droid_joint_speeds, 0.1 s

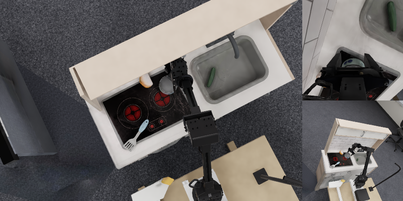R joints -11 41 -3 3 50 -132, 395 -78 93, 2 0 -100, -87 -48 -1, 55. Camera 196 121 1498, 11 -6 -99, -40 -92 1

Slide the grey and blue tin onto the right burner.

[0.14, -0.10, 0.27, 0.00, -0.16, 0.16, 0.00]
